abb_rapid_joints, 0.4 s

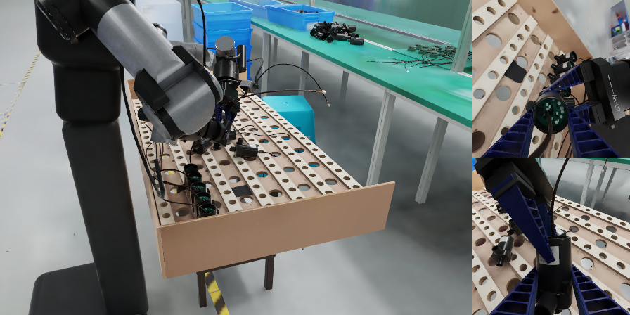R joints -41 -52 93 -121 43 46 4, 307 -8 163, 65 62 -44, 69 -72 0, 43. L joints -38 30 -27 -74 92 81 119, 322 5 182, -23 -79 -57, -67 -30 68, 44. Camera 22 -1040 666, 27 83 -48, 95 -31 0
T_ROB_R: MoveAbsJ [-41.1,-52.4,93.2,-120.8,42.6,46.0,3.6], vmax, fine, tool0;
T_ROB_R: g_MoveTo 43.4;
T_ROB_L: MoveAbsJ [-37.9,29.7,-26.9,-74.2,92.0,81.3,119.4], vmax, fine, tool0;
T_ROB_L: g_MoveTo 44.0;

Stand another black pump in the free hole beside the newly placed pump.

T_ROB_R: MoveAbsJ [-40.7,-52.7,93.2,-120.8,43.6,45.7,4.4], vmax, fine, tool0;
T_ROB_R: g_MoveTo 74.0;
T_ROB_L: MoveAbsJ [-37.7,29.7,-27.0,-74.5,92.0,81.1,119.4], vmax, fine, tool0;
T_ROB_L: g_MoveTo 0.0;
